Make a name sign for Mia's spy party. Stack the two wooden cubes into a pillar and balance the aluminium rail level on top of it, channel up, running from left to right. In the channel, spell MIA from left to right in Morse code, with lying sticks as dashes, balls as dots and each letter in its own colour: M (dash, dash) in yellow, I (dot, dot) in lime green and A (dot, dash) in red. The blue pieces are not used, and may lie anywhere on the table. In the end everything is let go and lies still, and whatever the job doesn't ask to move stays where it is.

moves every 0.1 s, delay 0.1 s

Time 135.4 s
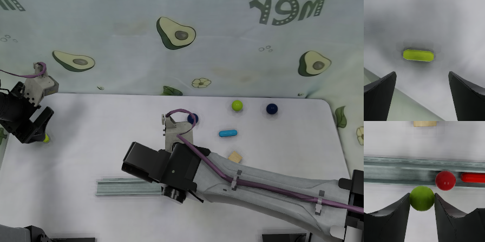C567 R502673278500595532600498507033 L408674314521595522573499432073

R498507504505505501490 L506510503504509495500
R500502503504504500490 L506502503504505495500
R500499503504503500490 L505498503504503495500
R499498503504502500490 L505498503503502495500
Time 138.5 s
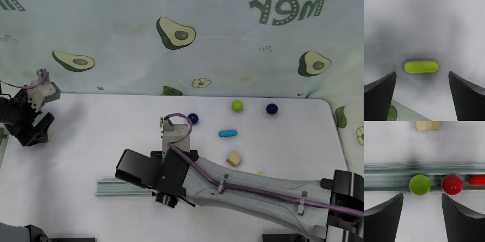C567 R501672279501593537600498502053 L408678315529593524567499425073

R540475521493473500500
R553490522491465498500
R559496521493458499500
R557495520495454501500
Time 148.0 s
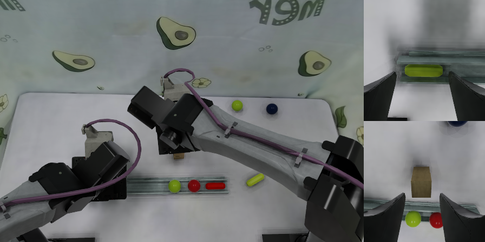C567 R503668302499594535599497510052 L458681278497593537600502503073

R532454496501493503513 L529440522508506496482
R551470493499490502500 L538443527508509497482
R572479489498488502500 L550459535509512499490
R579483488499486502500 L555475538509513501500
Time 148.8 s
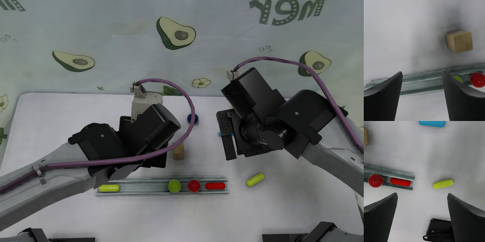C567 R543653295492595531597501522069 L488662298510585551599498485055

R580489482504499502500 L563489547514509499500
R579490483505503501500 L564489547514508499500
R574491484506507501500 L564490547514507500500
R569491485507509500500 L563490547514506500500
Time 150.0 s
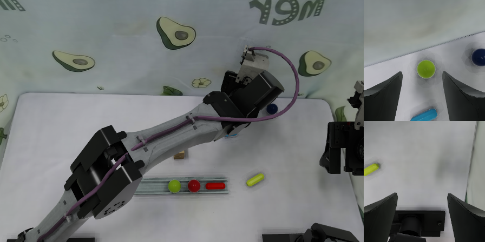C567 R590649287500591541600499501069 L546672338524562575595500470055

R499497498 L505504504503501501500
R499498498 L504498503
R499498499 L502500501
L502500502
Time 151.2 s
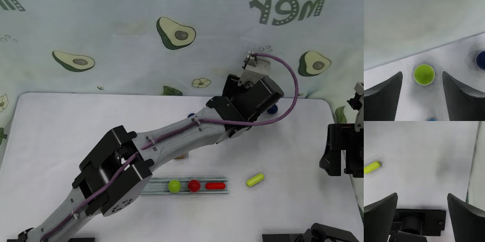C567 R590648286499591541600500502069 L547675339524560576595502469055

hold
hold
L500507500
L501515500
L499524499
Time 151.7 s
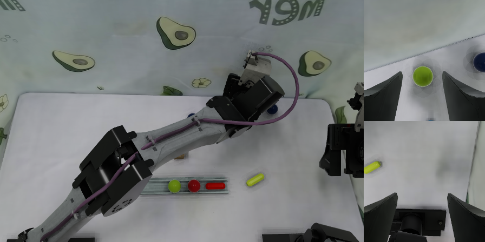C567 R590648286499591541600500502069 L548675340525559577595501469055

L496533497
L493533495497500503500
L492530494497500504500
L493522494497500503500
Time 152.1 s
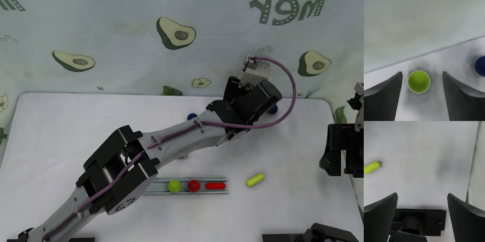C567 R590648286499591541600500502069 L549680340526557578595500469055

L494516495498500503500
L494514495498500503500
L494514495498500503500
L493514495497500503500
L493514495497500503500
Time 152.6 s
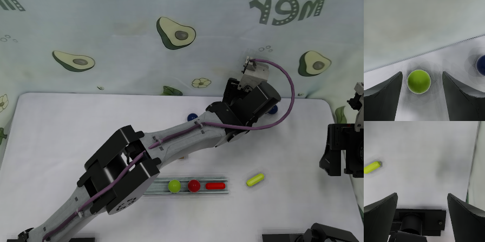C567 R590648286499591541600500502069 L549681340525558578595500469055

L495512496498500502460
L496508497498500501460
L498504498499500501463
L499503499499500500469
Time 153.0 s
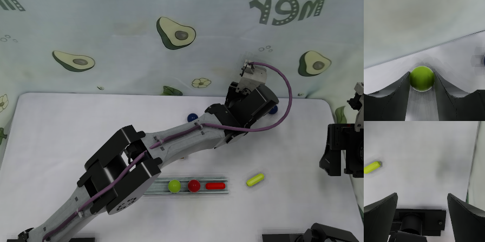C567 R590648286499591541600500502069 L548683339524559577595502469032

L503482502501500498469
L508462505503500495469
L502444499501500495490
L498425495500499494490
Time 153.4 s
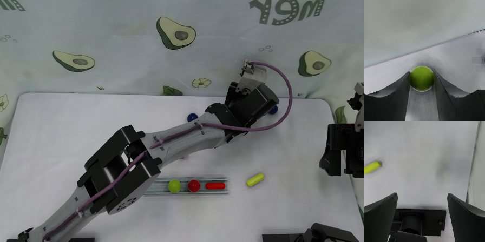C567 R590648286499591541600500502069 L547683339523561576595503469032

R496502500500498500500 L484417480496498493490
R492504500500497500500 L475410469494496490490
R479510499499492500500 L462426454491493490490
R468516498498488500500 L454452445487492492490
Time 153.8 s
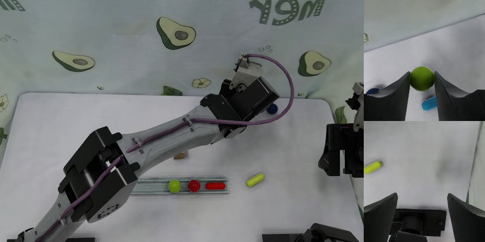C567 R589648286498591541600500503069 L539673332517569571595506470032

R456526495497483500500 L450475440485490494490
R449533493495481500500 L450484440484489494490
R446537491494481499500 L451481441485488494490
R447539491494483498500 L453477442486487493490
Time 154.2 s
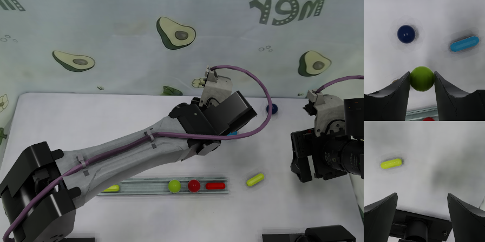C567 R575652287488591540597501526069 L519667313509580559598505478032

R456545491494488497500 L454476442487486493490
R464550491495491497500 L454480442488486494490
R478551491496496496500 L460490449490487495490
R488550490496498496500 L465500455491488495490
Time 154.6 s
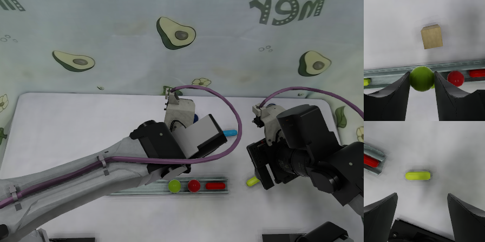C567 R555665286480591535588501547069 L498665290498590544599506491032

R499539490496501496500 L478516470494490495490
R504530491496501497500 L488528481496493495490
R504519493498501497500 L498525491499496495490
R504514494498501498500 L502516495500498496490
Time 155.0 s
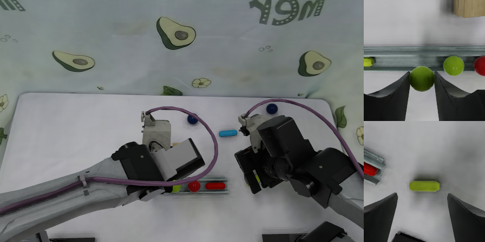C567 R553674286481592533588501548069 L489673280495593537600506500032

R504512493498501498500 L505504499500498496490
R504512494498500498500 L505498500500499497490
R504511494498500498500 L505496501500499497490
R504511494498500498500 L504496501501499497490
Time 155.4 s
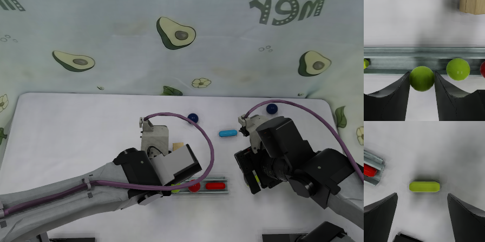C567 R553675285481592533588501547069 L488677279495593537600505501032

R504509495498500498500 L504496501501499497490
R502505497 L504496501
R501502499 L504496501
R500501499 L503496501
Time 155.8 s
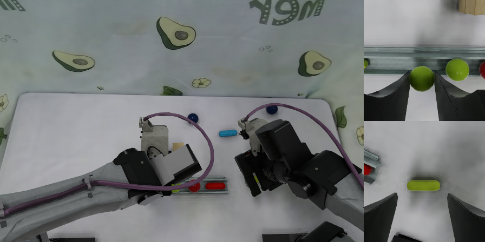C567 R554677284482593532588501547069 L489677279496593537600504501032

L503496501
L502496501
L502496501
L502496501
L502496501
L502497501
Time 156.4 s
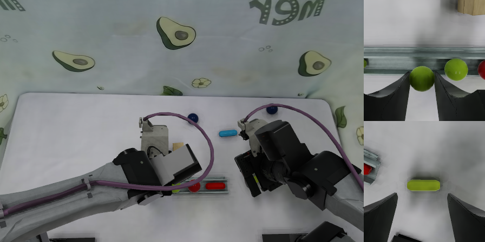C567 R554678284482593532588500547069 L489677279496593537600503502032

L501498501
L501498500
hold
hold
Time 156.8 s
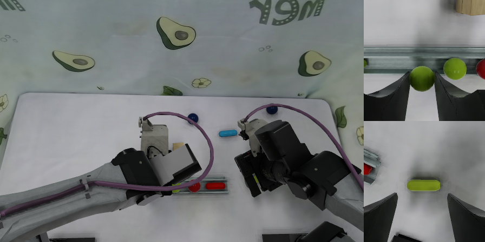C567 R554678284482593532588500547069 L489676280497593537600502502032

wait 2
R500506500 L502506500
R501513500 L502513500
R502518498 L501517499
R503521497 L495522497498500503490
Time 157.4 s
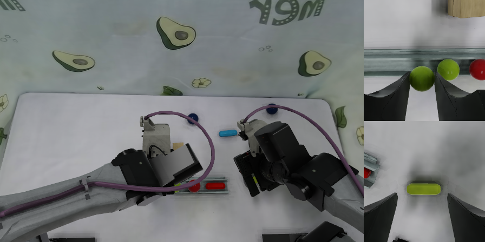C567 R553680284482593533588501547069 L491676280501592539600499502032

R502516498 L492521496497500505490
R502512498 L491518496497500505490
R501506500 L492515496497500505490
R501503500 L492514496498500505490
